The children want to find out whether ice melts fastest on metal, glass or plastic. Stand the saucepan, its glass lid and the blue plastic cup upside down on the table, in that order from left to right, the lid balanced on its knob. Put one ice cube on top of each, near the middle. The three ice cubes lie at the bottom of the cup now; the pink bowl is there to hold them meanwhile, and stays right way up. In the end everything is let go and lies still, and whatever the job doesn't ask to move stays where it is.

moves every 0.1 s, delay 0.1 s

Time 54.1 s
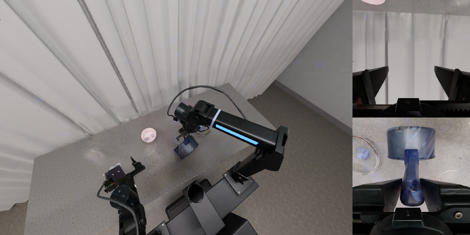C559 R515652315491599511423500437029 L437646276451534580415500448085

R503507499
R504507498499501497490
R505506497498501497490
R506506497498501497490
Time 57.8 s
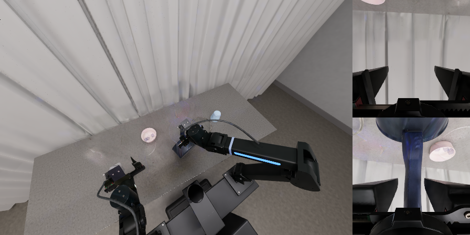C559 R510661321454567557423501437044 L437646276451534580415500448085

R493499507523501520500
R494497506521501518500
R496496504519501517500
R497494503515501514500
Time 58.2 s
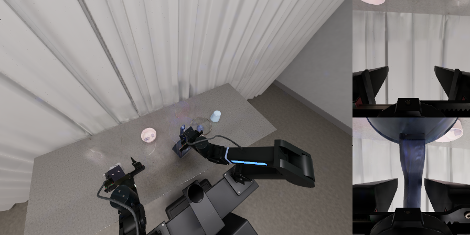C559 R509666322443541571423501437044 L437646276451534580415500448085

R498492503512501512500
R499491502508501508500
R500492501504501504500
R500494501502501502500
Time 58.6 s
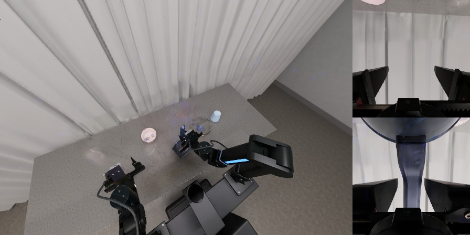C559 R508666323439526575422500437044 L437646276451534580415500448085

R501497501
R501497500
R501497500
R501498500
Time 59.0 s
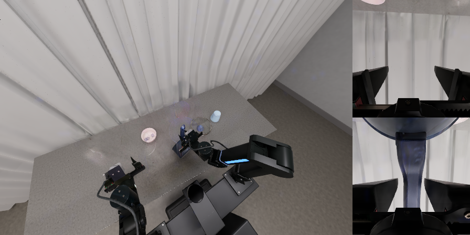C559 R508665323439525576422500437044 L437646276451534580415500448085

hold
hold
hold
hold
